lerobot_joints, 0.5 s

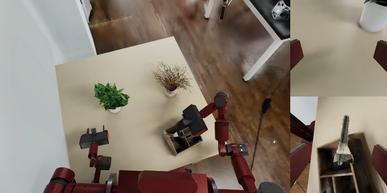R joints 142 -85 -100 -83 71 131 -53, 359 -136 205, -32 57 -76, 94 31 -16, 78. L joints -60 -104 130 -146 55 75 -21, 372 384 107, 76 18 -62, 23 -97 0, 92. Camera 21 55 1321, 44 2 -90, 4 -100 0
{"right_j1.pos": 141.7, "right_j2.pos": -85.1, "right_j3.pos": -99.9, "right_j4.pos": -83.4, "right_j5.pos": 71.1, "right_j6.pos": 130.7, "right_j7.pos": -52.6, "right_grip.pos": 85, "left_j1.pos": -59.8, "left_j2.pos": -104.2, "left_j3.pos": 130.3, "left_j4.pos": -145.6, "left_j5.pos": 55.0, "left_j6.pos": 75.1, "left_j7.pos": -20.6, "left_grip.pos": 100}

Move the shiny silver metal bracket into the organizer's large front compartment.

{"right_j1.pos": 143.6, "right_j2.pos": -84.8, "right_j3.pos": -98.7, "right_j4.pos": -82.8, "right_j5.pos": 72.2, "right_j6.pos": 132.5, "right_j7.pos": -51.6, "right_grip.pos": 90, "left_j1.pos": -59.8, "left_j2.pos": -104.2, "left_j3.pos": 130.3, "left_j4.pos": -145.6, "left_j5.pos": 55.0, "left_j6.pos": 75.1, "left_j7.pos": -20.6, "left_grip.pos": 100}
